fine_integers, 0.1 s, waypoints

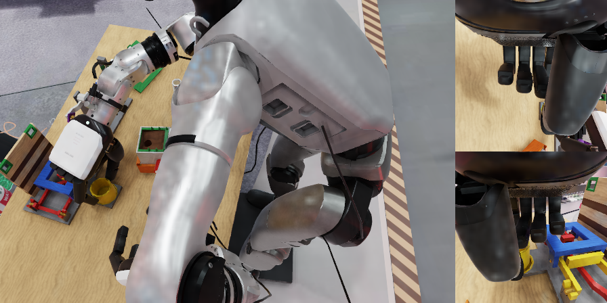R 261 125 214, -11 12 -99, 30 95 8, 43, tips 6 82 206, -10 177 199, -14 79 131, -32 79 122, -51 87 115. L 139 199 279, 56 -83 -7, -71 -52 48, 55, tips -53 -81 191, -71 -187 184, -50 -79 119, -66 -78 108, -83 -83 96. Camera -54 359 879, 8 -48 -87, -99 -17 0
26144,12492,21448,-4455,-29764,-1567,4314,600,8209,20619,-1004,17702,19927,-1432,7866,13103,-3171,7938,12179,-5145,8710,11521,13894,19916,27876,17489,-4261,12418,5486,-5346,-8065,19098,-7106,-18745,18385,-4973,-7923,11914,-6557,-7847,10801,-8328,-8327,9578

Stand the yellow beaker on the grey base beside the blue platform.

26119,12398,20992,-4533,-29819,-1444,2640,605,8143,20595,-1002,17628,19931,-1430,7864,13095,-3169,7937,12173,-5145,8710,11519,13959,19939,27893,17503,-4375,12473,6141,-5356,-8099,19110,-7106,-18731,18388,-4967,-7920,11903,-6555,-7846,10798,-8326,-8327,9576
